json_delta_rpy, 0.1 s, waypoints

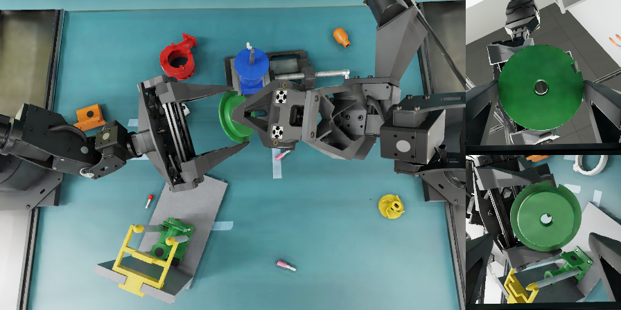R -15 -29 323, 29 73 -62, 16 -67 -72, 77. L -3 8 288, 19 -95 23, 91 26 33, 67. Camera -142 2 673, 23 2 -97, -1 -100 -2

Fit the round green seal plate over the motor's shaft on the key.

{"right": {"position": {"x": 0.2, "y": 0.5, "z": 0.7}, "rotation": {"roll": -0.2, "pitch": -0.3, "yaw": 0.1}, "grip": 1.00}, "left": {"position": {"x": -1.6, "y": 0.8, "z": 8.1}, "rotation": {"roll": -0.6, "pitch": -0.2, "yaw": -0.4}, "grip": 0.72}}
